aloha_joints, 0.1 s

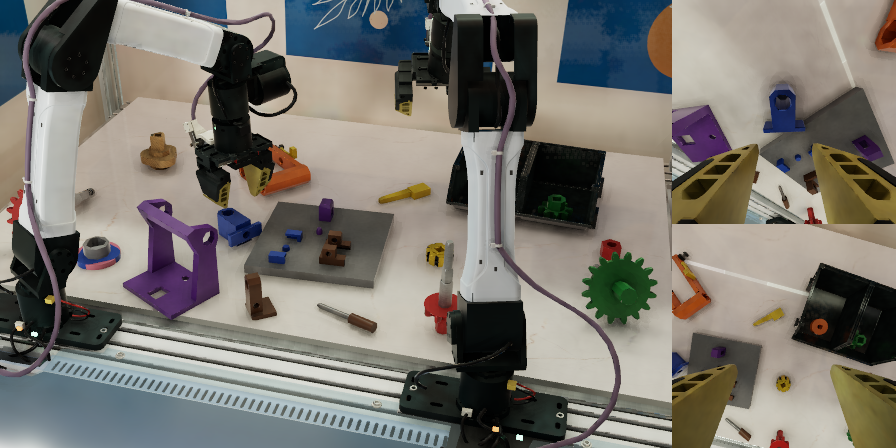R joints 18 113 114 -68 2 3, 432 -164 203, 37 10 -92, 26 -97 0, 93. L joints -32 105 79 -62 1 -86, 286 124 85, 2 -2 -100, 83 -56 3, 51. Camera -816 -344 756, 82 23 -52, 27 -96 0
[-0.553, 1.827, 1.376, -1.091, 0.017, -1.506, 0.55, 0.310, 1.964, 1.982, -1.194, 0.026, 0.054, 1.00]

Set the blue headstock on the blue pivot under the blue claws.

[-0.549, 1.852, 1.365, -1.081, 0.005, -1.529, 0.54, 0.310, 1.964, 1.982, -1.194, 0.026, 0.054, 1.00]
